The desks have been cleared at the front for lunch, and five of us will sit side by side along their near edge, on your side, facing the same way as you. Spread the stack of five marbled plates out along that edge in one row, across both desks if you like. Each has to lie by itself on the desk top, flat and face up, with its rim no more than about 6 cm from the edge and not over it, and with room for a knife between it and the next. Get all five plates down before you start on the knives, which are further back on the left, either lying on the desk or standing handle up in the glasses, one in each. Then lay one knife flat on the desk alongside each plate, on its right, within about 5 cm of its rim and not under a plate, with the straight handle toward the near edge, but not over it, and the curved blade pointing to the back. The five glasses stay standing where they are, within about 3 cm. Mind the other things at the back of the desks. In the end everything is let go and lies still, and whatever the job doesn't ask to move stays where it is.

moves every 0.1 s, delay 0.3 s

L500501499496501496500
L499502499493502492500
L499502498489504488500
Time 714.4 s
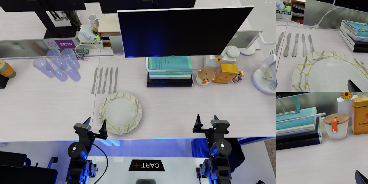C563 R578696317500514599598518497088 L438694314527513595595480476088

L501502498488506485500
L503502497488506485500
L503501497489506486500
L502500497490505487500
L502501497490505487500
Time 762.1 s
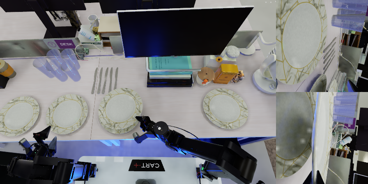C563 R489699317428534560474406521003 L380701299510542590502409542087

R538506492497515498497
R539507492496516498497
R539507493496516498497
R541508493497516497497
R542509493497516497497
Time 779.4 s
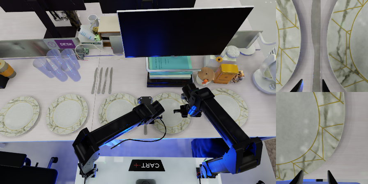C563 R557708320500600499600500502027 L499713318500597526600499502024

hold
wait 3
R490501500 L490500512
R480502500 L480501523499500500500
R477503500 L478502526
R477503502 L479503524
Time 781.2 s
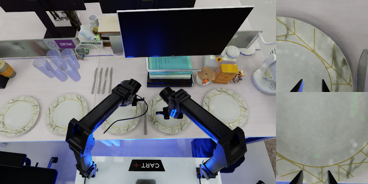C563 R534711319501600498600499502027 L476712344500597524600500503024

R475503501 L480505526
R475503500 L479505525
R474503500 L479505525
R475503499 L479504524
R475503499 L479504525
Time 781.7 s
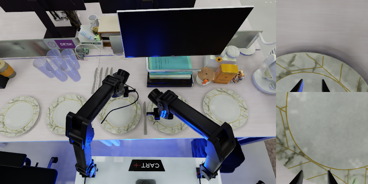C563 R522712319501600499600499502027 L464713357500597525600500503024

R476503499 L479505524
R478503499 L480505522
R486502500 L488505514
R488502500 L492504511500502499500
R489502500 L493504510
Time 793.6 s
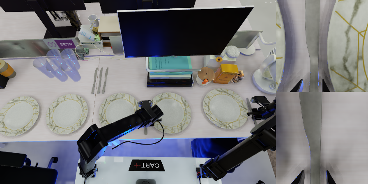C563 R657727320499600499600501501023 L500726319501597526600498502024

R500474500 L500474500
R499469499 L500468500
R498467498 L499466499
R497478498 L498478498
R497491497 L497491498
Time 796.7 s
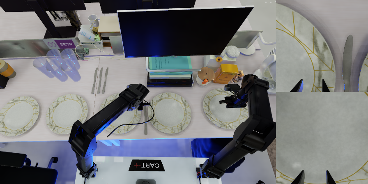C563 R616713333499600498600501503023 L484712337500597524600500501024

R465502505 L488504515
R466501505 L488504514
R466501505 L488504514
R464502504 L488504514
R465502503 L487504514
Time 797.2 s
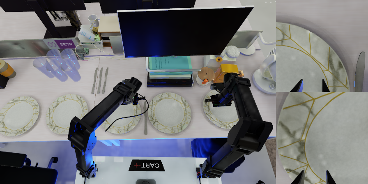C563 R598713335499600498600501503023 L478712345500597524600500500024

R465501502 L487504513499502499500
R465501501 L487504513
R465501501 L488504514
R465501500 L487504515
R464502499 L487504514
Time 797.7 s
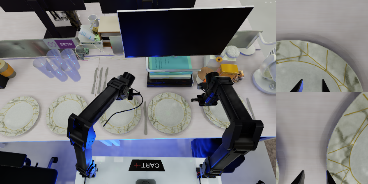C563 R580713336499600498600501503023 L471712352500597524600500500024

R465502499 L487504514499502499500
R465502498 L487504513
R464502497 L486504513
R464502497 L486504512
R465502496 L486504512
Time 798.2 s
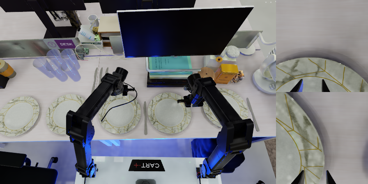C563 R563713335500600498600500503023 L463712359501597524600500499024

R465503495 L486505512499502499500
R465503495 L486505512
R465503493 L486504512
R464502492 L485504512
R465502492 L485504512499502498500
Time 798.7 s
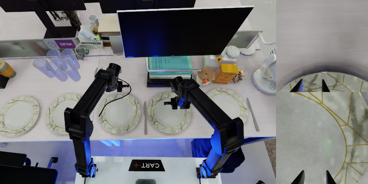C563 R545714332500600499600500503023 L456713365501597524600500498024

R465503491 L485505511
R466503490 L485504511500502499500
R466503489 L486504511
R466502488 L486504512
R467503487 L485505511
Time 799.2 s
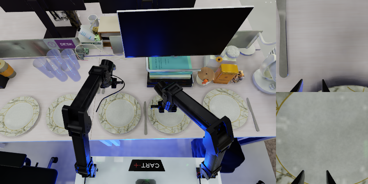C563 R528714328500600499600500503023 L447713371501597524600500497024

R470503488 L486505509499502499500
R480503492 L491504506
R484502494 L495504505
R485502494 L495504505
R485503494 L494504505
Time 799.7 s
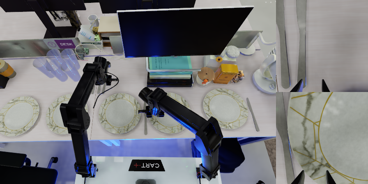C563 R512714322500600499600500503023 L439713376500597525600500497024

R487503495 L495504504
R490502497 L497504503500501498500
R492502497 L499504502
R493502497 L498504503
R493503497 L498504503
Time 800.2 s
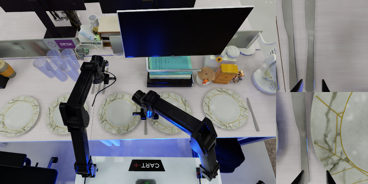C563 R505714319500600499600500502023 L436713378501597525600500496024

R492503497 L498504504
R494503498 L499503504
R497502499 L501503503
R499502500 L502504501
R499502500 L502504500
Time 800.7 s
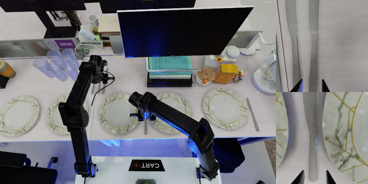C563 R502714318500600498600500502023 L434714379501597525600500496024

R499502501 L502504500
R499503501 L502504500
R500502500 L501504500
L500502500
hold
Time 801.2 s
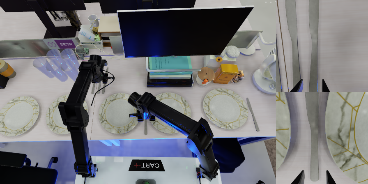C563 R501714318501600498600499502023 L434714379502597525600499495024

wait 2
R498510500 L499510504
R496520500500502500500 L498520506
R496525500 L498525507
R497524501 L498523508501501500500
R497518501 L500517507
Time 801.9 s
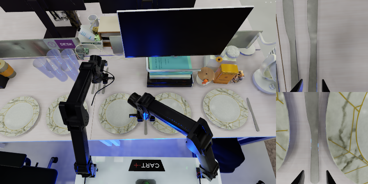C563 R501717317501600498600499501023 L434717380503597525600499495024

R498514501 L500513506
R498510501 L501508504
R499508500 L501507503
R499505500500500501496 L500504502500500500495
R499503500 L500502501500500500495
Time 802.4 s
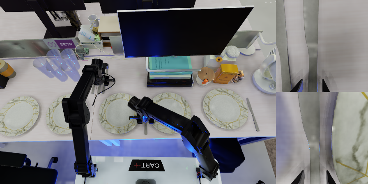C563 R500726317501600498600499500023 L434726382503597525600499494024

R500503500500500500477 L501501500500500500477
R501503500500500500479 L501501500500500500480
R503503499500501499489 L502501499499500500489
R503503499500501499489 L502502499499500500490
R503502500500500498489 L501501499499500500490
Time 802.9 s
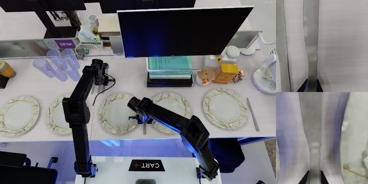C563 R499727318499600499600501500011 L433727383502597526600499495011

R503492500 L500491499
R503482500 L500481499
R501472500 L500471496
R497464501 L500466495
R498473500 L500474496
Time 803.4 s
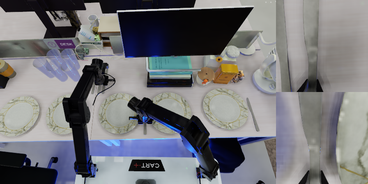C563 R500726317501600498600499499011 L434726383503597524600499495011

R498485500 L500484499
R497493500 L500493499
R496493501 L500494500
R496494501 L500494500
R496494501 L500493500
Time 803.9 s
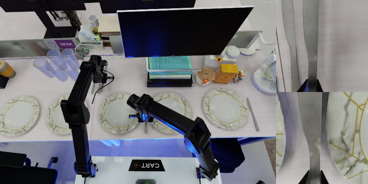C563 R501718317503600498600497499011 L434718382502597524600499495011

R497495501 L500494501
R497496500 L500496501
R498497500 L500498500
R498499500
hold
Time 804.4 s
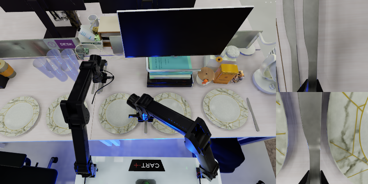C563 R501718317502600499600498499011 L434717382503597524600499495011

hold
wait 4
R511500500 L509500492
R523500500 L519500482
R531500501 L526499477
R533501503 L527499478502498500490
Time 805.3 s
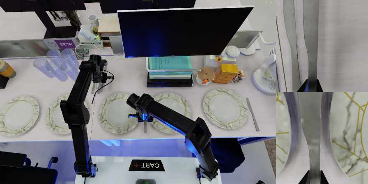C563 R501717317501600499600499500011 L434717381503597524600499495011

R532502502 L525500478501497500490
R531502501 L524500478
R531502501 L524500477
R532502501 L524500477
R532502501 L524500477501497500490
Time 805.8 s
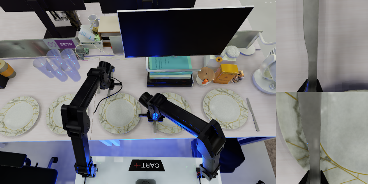C563 R515717318501600499600499498011 L447717369503597524600498494011

R532502501 L524501476501497501490
R532503501 L524501476501497501490
R533503501 L524501477
R532503500499498500490 L524501477
R532502500 L523501477
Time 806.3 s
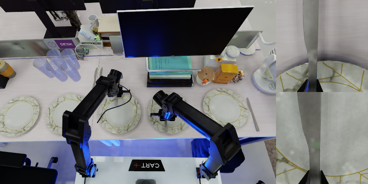C563 R530716318500600499600500498011 L459717357503597525600498496011

R532502500 L523501476500497501490
R532502500 L524501476500497500490
R532503500 L523502475500497501490
R532503500 L523502476500497501490
R532503500 L522502476500497501490
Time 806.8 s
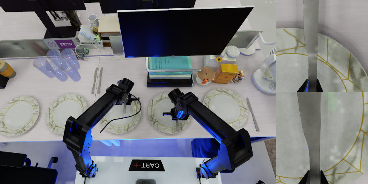C563 R546716319500600499600500499011 L472717345503597525600498496011

R532503499 L522502475500497501490
R532503499 L522502475500497502490
R532502499499497500490 L522502475500497502490
R532502499 L522502475500497502490
R531503499 L522502476500496501490
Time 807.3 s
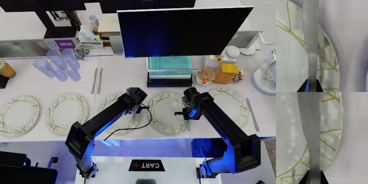C563 R561717319500600499600500499011 L485717333503597525600498498011

R523512498 L519508479500497502490
R514521499 L515515482500497502490
R506524499 L507522491500497502490
R503523500 L501527498
R501517500 L498523502
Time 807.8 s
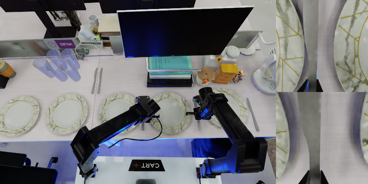C563 R575719319500600499600500500011 L497718320503597526600497499011

R500513500 L499516502
R500508499499500500514 L499508503501500502515
R500505498499500500514 L498505502500500502515
R500504498499500500511 L497504501500500502511
R500504498 L497504501
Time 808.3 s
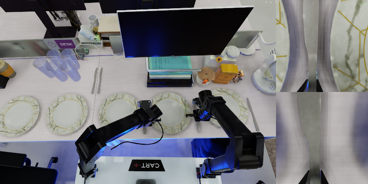C563 R576726319500600500600500501012 L499726318502597525600497501012

R500503498 L497504501
R500503498 L497504501
R500503498 L497503501
R500496498 L498496501
R500489499 L499489500
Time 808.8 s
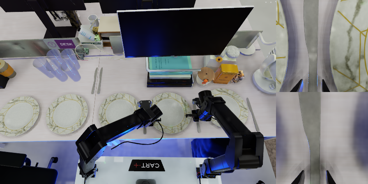C563 R576726319500600500600500501023 L499726319502597525600498501024

R500480500 L499480500
R500474500 L499474500
R500469499 L499468500
R500467498 L499466500
R500468488499500500533 L498477499
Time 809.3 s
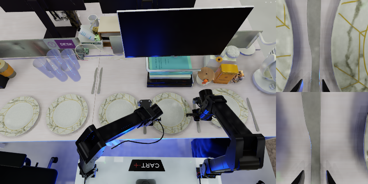C563 R576722319500600499600500501023 L499723319500597525600499501024

R500472480499500500533 L497490499
R500477479499500500520 L498497499
R500485487 L499498500
R500488490499500500531 L500497500
R500488491499500500531 L500497500
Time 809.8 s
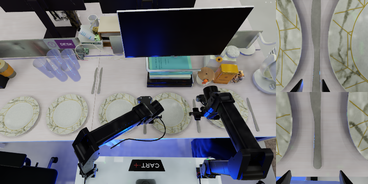C563 R576708316500600499600500501054 L499713319500597525600499501024

R500488491500500500518 L500498500
R500490492
R500491493
R500492494
R500492495
